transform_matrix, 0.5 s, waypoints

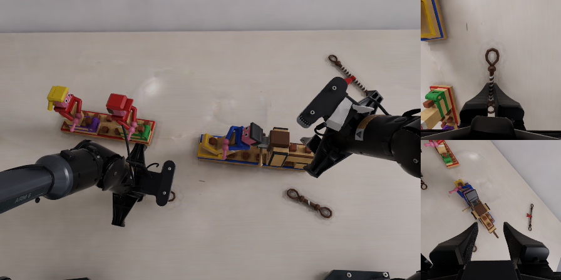R 273 -190 207, 54 21 -82, 68 -68 27, 52. L 230 151 34, 16 -10 -98, -96 23 -18, 7. Camera -4 8 698, 47 -1 -88, -2 -100 0
right matrix: 0.496 0.683 0.536 0.273 0.705 -0.678 0.210 -0.190 0.507 0.274 -0.817 0.207; gripper: 0.052
left matrix: -0.248 -0.955 0.161 0.230 -0.967 0.234 -0.101 0.151 0.059 -0.181 -0.982 0.034; gripper: 0.007

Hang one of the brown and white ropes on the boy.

right matrix: 0.497 0.683 0.535 0.273 0.706 -0.677 0.210 -0.191 0.506 0.274 -0.818 0.207; gripper: 0.053
left matrix: -0.257 -0.711 0.654 0.295 -0.964 0.137 -0.230 0.192 0.073 -0.690 -0.720 0.075; gripper: 0.000
